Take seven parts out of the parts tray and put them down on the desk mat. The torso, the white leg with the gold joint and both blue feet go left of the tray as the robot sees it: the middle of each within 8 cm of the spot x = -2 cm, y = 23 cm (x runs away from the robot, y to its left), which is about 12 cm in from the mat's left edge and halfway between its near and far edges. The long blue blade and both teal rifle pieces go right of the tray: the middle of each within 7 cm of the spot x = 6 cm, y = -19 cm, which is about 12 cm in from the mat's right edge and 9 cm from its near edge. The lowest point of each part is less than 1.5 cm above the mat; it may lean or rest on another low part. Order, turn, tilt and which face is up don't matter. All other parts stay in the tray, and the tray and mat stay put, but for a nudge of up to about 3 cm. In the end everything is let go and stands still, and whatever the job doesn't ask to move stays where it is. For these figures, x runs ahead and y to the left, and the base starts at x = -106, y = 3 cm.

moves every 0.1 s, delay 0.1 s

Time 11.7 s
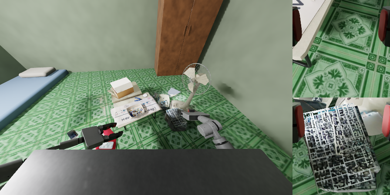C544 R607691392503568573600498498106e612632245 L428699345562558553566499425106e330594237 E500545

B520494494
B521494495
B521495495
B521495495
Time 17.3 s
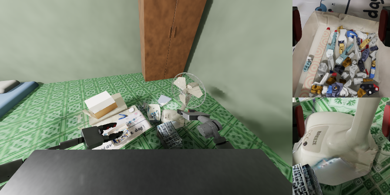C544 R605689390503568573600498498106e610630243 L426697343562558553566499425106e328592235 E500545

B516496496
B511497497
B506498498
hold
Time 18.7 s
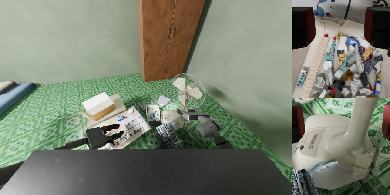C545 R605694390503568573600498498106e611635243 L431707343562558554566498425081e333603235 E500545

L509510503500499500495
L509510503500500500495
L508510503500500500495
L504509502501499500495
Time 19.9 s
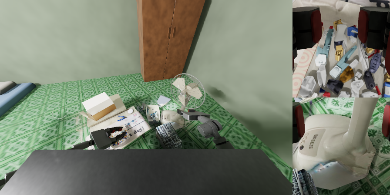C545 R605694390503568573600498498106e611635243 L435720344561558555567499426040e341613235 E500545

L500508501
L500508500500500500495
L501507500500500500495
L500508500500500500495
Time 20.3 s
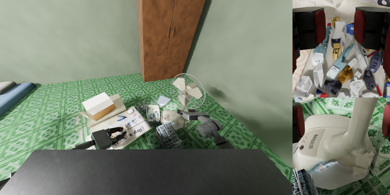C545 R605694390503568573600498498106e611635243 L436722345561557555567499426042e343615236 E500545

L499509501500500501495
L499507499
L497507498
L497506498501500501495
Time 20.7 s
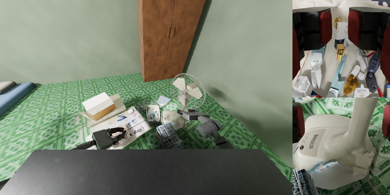C545 R605694390503568573600498498106e611635243 L436723346562556555568498426031e344617236 E500545

L496507497500500501495
L496506497500501501495
L495506498501502503495
L497503499500501502495
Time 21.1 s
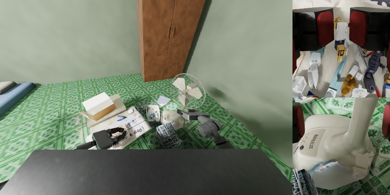C545 R605694390503568573600498498106e611635243 L437724345562555556568498427015e345617236 E500545

L498504498500500501495
L496506499
L498502499
L498502499
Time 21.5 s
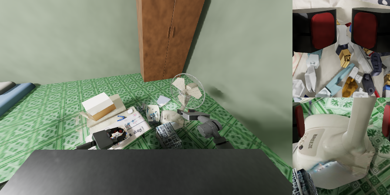C545 R605694390503568573600498498106e611635243 L436724345562556556568498427002e345617235 E500545

L498503499500500501508
L498502499
L499501499
L498503499
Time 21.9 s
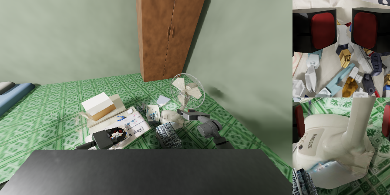C545 R605694390503568573600498498106e611635243 L436724345561556556568498427002e345617235 E500545

L498503499
L500497500
L502491502
L501489501
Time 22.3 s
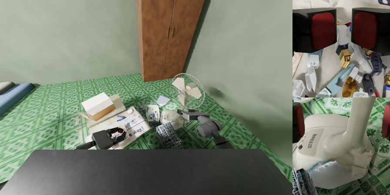C545 R605694390503568573600498498106e611635243 L436724345561557555568499427002e344617235 E500545

L499488500
L499490500
L500490500
L500488500
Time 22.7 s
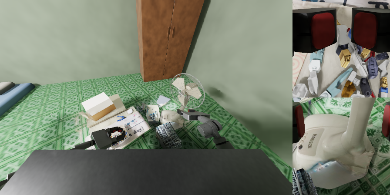C545 R605694390503568573600498498106e611635243 L436720344561557555568499426002e342614235 E500545

L500487499
L500493499
L500492500
L500488500
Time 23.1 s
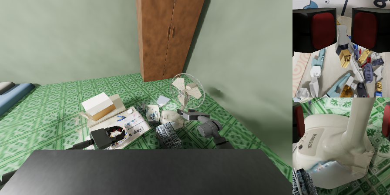C545 R605694390503568573600498498106e611635243 L436715344561557555568499426002e340612234 E500545

L500486500
L500490500
L499491500
L500488500
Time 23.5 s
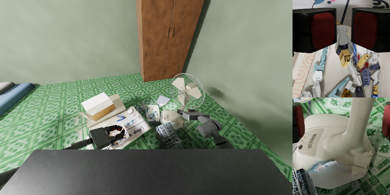C545 R605694390503568573600498498106e611635243 L436710344561557555567500426002e337609234 E500545

L500486500
L499488499
L499495499
hold
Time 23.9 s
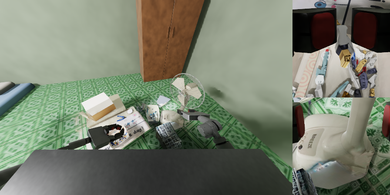C545 R605694390503568573600498498106e611635243 L436705344561557555567500426002e335606234 E500545

hold
hold
L494500499
L489500498
L487499497
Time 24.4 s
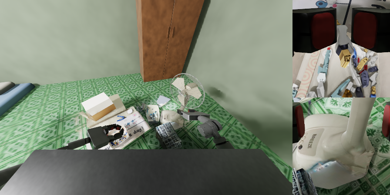C545 R605694390503568573600498498106e611635243 L434705344560558555568500426002e334605233 E500545

L487500496500499500500
L487500497
L486500497
L486500496500499500500
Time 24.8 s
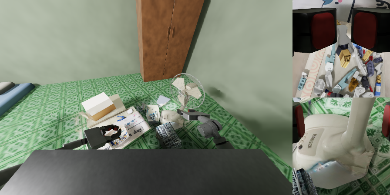C545 R605694390503568573600498498106e611635243 L428705343560558556568500427002e333603231 E500545

L486500497
L487501496500499500500
L487500497
L486500497500499500500
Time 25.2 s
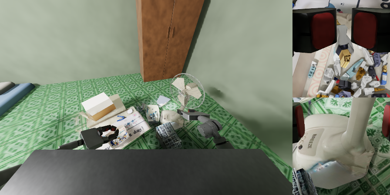C545 R605694390503568573600498498106e611635243 L422705342559558557570500428002e332600228 E500545

L486500497
L487500497500499500500
L487500496
L487501496500499500500
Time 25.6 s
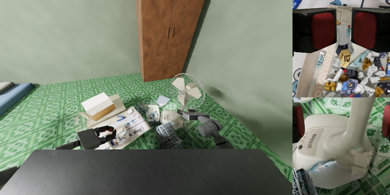C545 R605694390503568573600498498106e611635243 L416705340558558558571500429002e331598226 E500545

L487501497
L486500497500499500500
L487500497
L488500496
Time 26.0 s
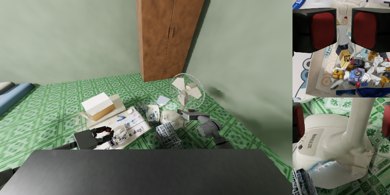C545 R605694390503568573600498498106e611635243 L410705339557558558572500430002e330596224 E500545

L488500496500499500500
L487500497
L486501497
L486500497499499500500
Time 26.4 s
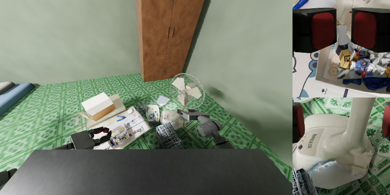C545 R605694390503568573600498498106e611635243 L405705338557558559572500431002e329594223 E500545

L487500496
L486501496500499500500
L488500497e501499494
L488500497
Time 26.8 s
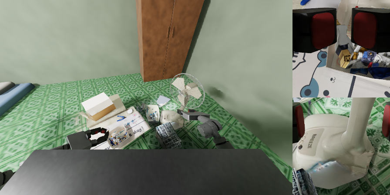C545 R605694390503568573600498498106e611635243 L399705337556558560573499432002e328592222 E500545

L488500497500499500500
L487500497
L487500497500499500500
L486500497
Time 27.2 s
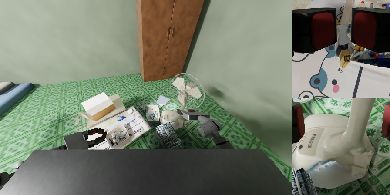C545 R605694390503568573600498498106e611635243 L393705335555558560574500433002e328591221 E500545

L487500496500499500500
L487500497
L488501497500499500500
L489503498
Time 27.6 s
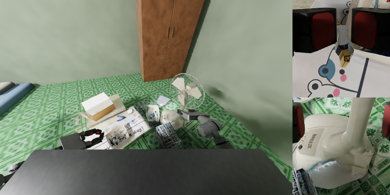C545 R605694390503568573600498498106e611635243 L388706334554558561575500434002e328590220 E500545

L489506497500499500500
L488507497
L489506498500499500500
L489506498
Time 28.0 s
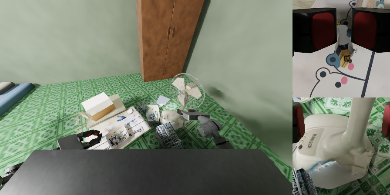C545 R605694390503568573600498498106e611635243 L382708333553558561576500435002e328590220 E500545

L490506498
L493509499
L497512500
L498513500
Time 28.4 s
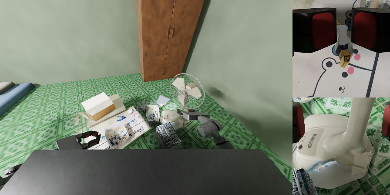C545 R605694390503568573600498498106e611635243 L379712332553559562576500435002e329593221 E500545

L497512500
L498511500
L499512501
L500513501
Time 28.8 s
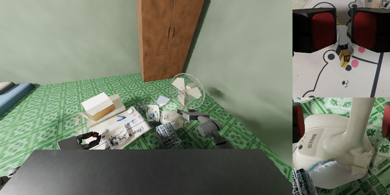C545 R605694390503568573600498498106e611635243 L377717332552558562577499436002e331597223 E500545

L501513501
L501512501
L500511500
L500510500
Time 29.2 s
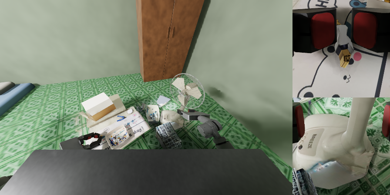C545 R605694390503568573600498498106e611635243 L377723332552558562577499436002e333601226 E500545

L501508501
L501506501
L500504501
L500503500
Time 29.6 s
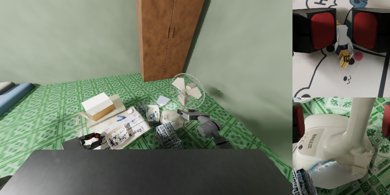C545 R605694390503568573600498498106e611635243 L378725333553557562577499436002e335604227 E500545

L500502499500499500514
L499501499500499500505
L500500499500500500506
L500499499500500500509
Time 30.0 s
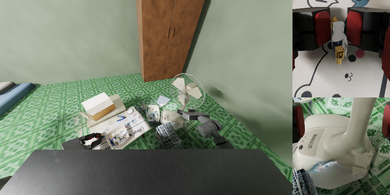C544 R607692393502568573600498500106e615633246 L380724332552557564578500437013e339603226 E500545

L500496500500500500525
L500494500500500500509
L500491500500500500508
L500488500500500500510
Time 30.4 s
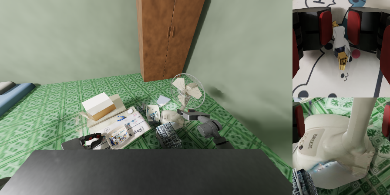C544 R607692393502568573600498500106e615633246 L381722331552557563578499437031e338601224 E500545

L500486499500500500537
L499487499500500500540
L499487499500500500507
L500487499500500500540
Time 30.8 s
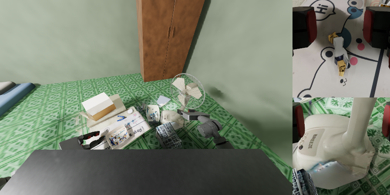C544 R607692393502568573600498500106e615633246 L381716331552557564578499437073e336597222 E500545

L500487499499500500534
L500487499499500500511
L500491499
L500491499
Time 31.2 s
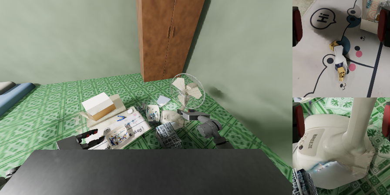C544 R607692393502568573600498500106e615633246 L381711331552557563578499437106e334592220 E500545

L499487500
L500486500
L500491499
L500497498
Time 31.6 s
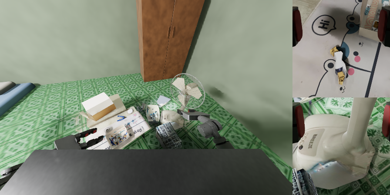C544 R607692393502568573600498500106e615633246 L381706331552557563578499437106e332588218 E500545

hold
hold
hold
L506499501
L512499502
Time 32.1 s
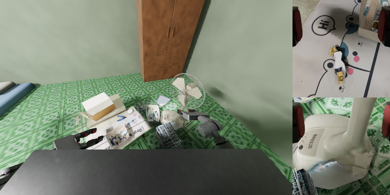C544 R607692393502568573600498500106e615633246 L381705331552558563578499437106e332587218 E500545

L513499503500501501500
L512499503
L513499502
L514500502
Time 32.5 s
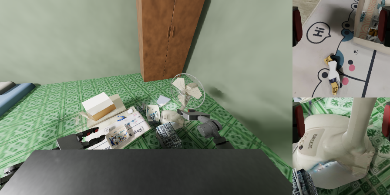C544 R607692393502568573600498500106e615633246 L386704333552558563577500437106e332587218 E500545

L513500502
L513499502500501500500
L513499502
L512499502
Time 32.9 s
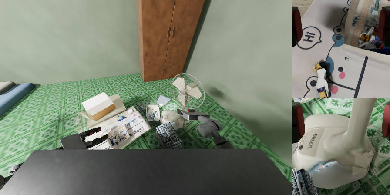C544 R607692393502568573600498500106e615633246 L392704333552558562577499436106e333588217 E500545

L512499502
L513499502499501501500
L514499503
L513499503
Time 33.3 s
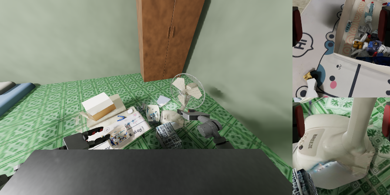C544 R607692393502568573600498500106e615633246 L397704334552559562577499436106e333589217 E500545

L514499503
L514499502
L513499502
L511499502500501500500
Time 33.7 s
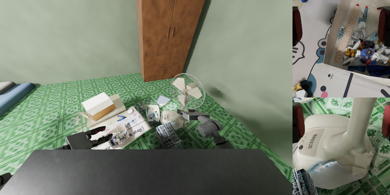C544 R607692393502568573600498500106e615633246 L403703336552559561576499435106e334590218 E500545

L511499502
L512499503
L513499503
L513499503500501501500
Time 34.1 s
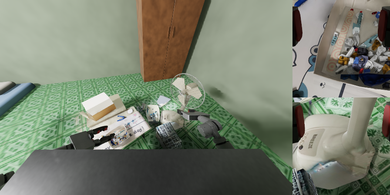C544 R607692393502568573600498500106e615633246 L408703336553559561576499435106e334592218 E500545

L514499503
L514499503
L513499503499501500500
L510499502
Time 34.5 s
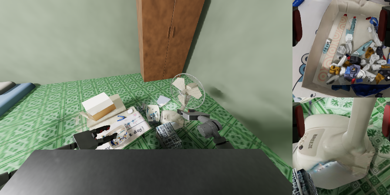C544 R607692393502568573600498500106e615633246 L415702338553560560575499434106e335594220 E500545

L510498502
L511499502
L511500502
L510499502
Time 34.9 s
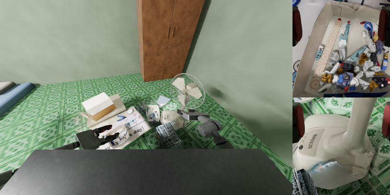C544 R607692393502568573600498500106e615633246 L419702338554560559574499433106e335595221 E500545

L509499502
L508499502
L507499502500501500500
L506499501
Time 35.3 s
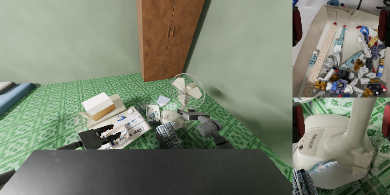C544 R607692393502568573600498500106e615633246 L423702339554560559574499433106e336597222 E500545

L505499502
L505500501
L505499501
L504500501
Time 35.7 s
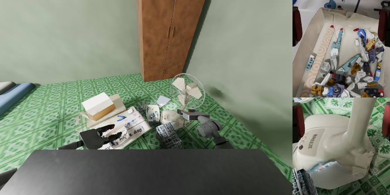C544 R607692393502568573600498500106e615633246 L425701340554560558574499433106e336598223 E500545

L504500501
L503501501
L503502501
L503502501
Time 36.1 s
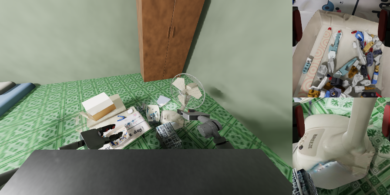C544 R607692393502568573600498500106e615633246 L427701340555560559574498433106e336599224 E500545

L502502500
L502502500
L502502501500501501500
L502503501
